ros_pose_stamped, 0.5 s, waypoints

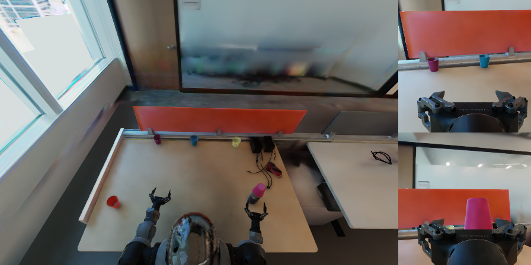R 343 -410 201, 96 -19 20, -19 -98 -2, 102. L 421 225 176, 95 -13 -27, -14 -99 -2, 102. Camera -58 -3 1307, 67 -1 -74, 1 -100 3
right_pose: {position: {x: 0.3428, y: -0.4100, z: 0.2005}, orientation: {x: 0.629, y: -0.068, z: 0.771, w: 0.067}}
right_gripper: {position: 0.1018}
left_pose: {position: {x: 0.4213, y: 0.2254, z: 0.1761}, orientation: {x: 0.795, y: -0.060, z: 0.602, w: 0.036}}
left_gripper: {position: 0.1018}

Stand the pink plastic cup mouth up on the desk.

right_pose: {position: {x: 0.3499, y: -0.4318, z: 0.1996}, orientation: {x: 0.601, y: -0.078, z: 0.789, w: 0.103}}
